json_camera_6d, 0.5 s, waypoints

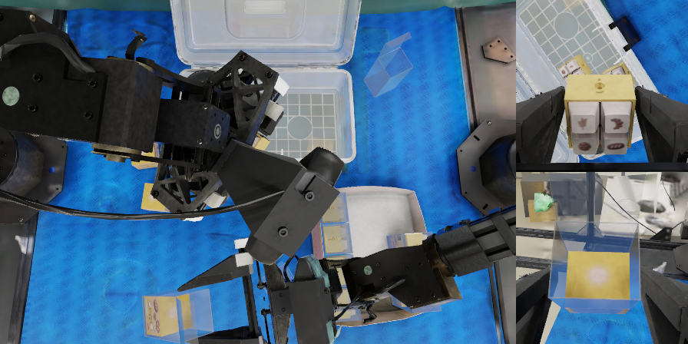R -77 168 428, -99 15 -5, -15 -97 17, 51. L -12 -25 396, 31 6 95, -56 82 13, 41. Camera 678, 0 -20 -98
{"right": {"position": [-0.077, 0.168, 0.428], "rotation": [0.025, -0.175, -0.984, -0.152, -0.974, 0.169], "gripper": 0.051}, "left": {"position": [-0.012, -0.025, 0.396], "rotation": [0.772, 0.568, -0.286, -0.555, 0.821, 0.132], "gripper": 0.041}}

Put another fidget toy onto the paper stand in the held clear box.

{"right": {"position": [-0.077, 0.168, 0.428], "rotation": [0.024, -0.174, -0.984, -0.150, -0.974, 0.169], "gripper": 0.040}, "left": {"position": [-0.016, 0.092, 0.354], "rotation": [0.872, -0.003, -0.489, -0.040, 0.996, -0.076], "gripper": 0.030}}
